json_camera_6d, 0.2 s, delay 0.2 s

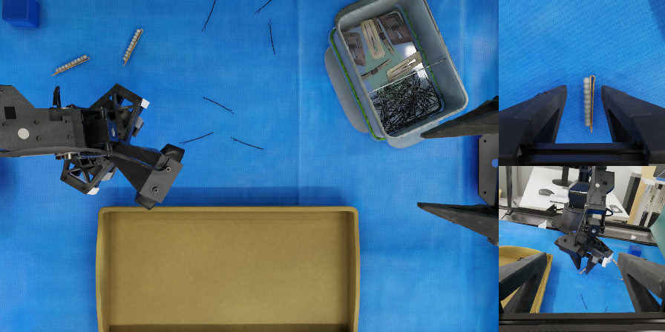R 173 5 393, -100 2 -3, -2 -98 -18, 56. L -200 -37 677, 0 0 100, -51 86 0, 27. Camera 699, 2 0 -100
{"right": {"position": [0.173, 0.005, 0.393], "rotation": [0.029, 0.181, -0.983, -0.017, -0.983, -0.181], "gripper": 0.056}, "left": {"position": [-0.200, -0.037, 0.677], "rotation": [0.863, 0.506, 0.005, -0.506, 0.863, 0.000], "gripper": 0.027}}

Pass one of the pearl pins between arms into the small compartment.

{"right": {"position": [0.173, 0.005, 0.393], "rotation": [0.028, 0.181, -0.983, -0.017, -0.983, -0.181], "gripper": 0.056}, "left": {"position": [-0.207, -0.037, 0.688], "rotation": [0.862, 0.507, 0.020, -0.506, 0.862, -0.018], "gripper": 0.026}}
